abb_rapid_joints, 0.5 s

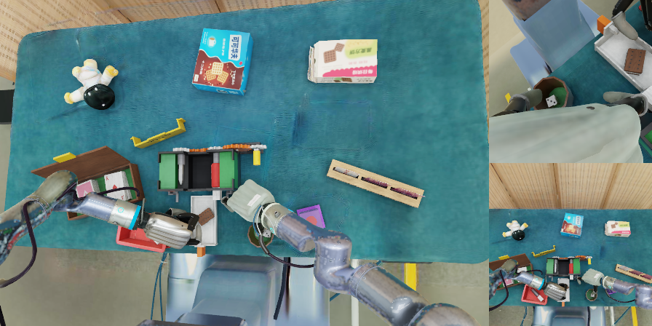R joints 50 -66 21 -102 -133 5 52, 282 -103 102, -58 21 -78, 58 78 -22, 80, tips -9 85 133, -18 156 139, -25 92 89, -46 87 89, -60 89 72. L joints -80 -91 29 -56 128 77 23, 277 53 77, 9 1 -100, -68 -73 -7, 42, tips 27 93 116, 48 137 134, 43 85 81, 56 87 66, 71 88 55. Camera 342 -253 906, 10 19 -98, 1 -98 -19
T_ROB_R: MoveAbsJ [50.0,-66.2,20.6,-101.8,-133.4,5.0,52.3], vmax, fine, tool0;
T_ROB_R: g_MoveTo 80.0;
T_ROB_R: Set_thumb [-9.4,84.6,132.8];
T_ROB_R: Set_index [-18.2,155.6,139.4];
T_ROB_R: Set_middle [-25.0,91.5,89.2];
T_ROB_R: Set_ring [-45.8,87.1,88.7];
T_ROB_R: Set_little [-59.6,88.8,71.6];
T_ROB_L: MoveAbsJ [-79.5,-91.4,29.1,-55.9,127.7,76.9,23.0], vmax, fine, tool0;
T_ROB_L: g_MoveTo 42.0;
T_ROB_L: Set_thumb [26.7,92.5,116.3];
T_ROB_L: Set_index [48.3,136.6,134.4];
T_ROB_L: Set_middle [43.3,85.2,81.3];
T_ROB_L: Set_ring [55.8,87.1,66.1];
T_ROB_L: Set_little [71.4,87.6,55.4];

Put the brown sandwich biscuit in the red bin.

T_ROB_R: MoveAbsJ [32.3,-61.6,22.1,-99.6,-130.7,19.3,53.0], vmax, fine, tool0;
T_ROB_R: g_MoveTo 68.8;
T_ROB_R: Set_thumb [-9.0,86.7,130.6];
T_ROB_R: Set_index [-18.6,152.1,140.1];
T_ROB_R: Set_middle [-25.0,91.5,89.1];
T_ROB_L: MoveAbsJ [-77.4,-99.1,28.8,-46.3,126.7,76.7,20.0], vmax, fine, tool0;
T_ROB_L: g_MoveTo 47.8;
T_ROB_L: Set_thumb [26.6,92.7,116.0];
T_ROB_L: Set_index [48.3,136.0,134.4];
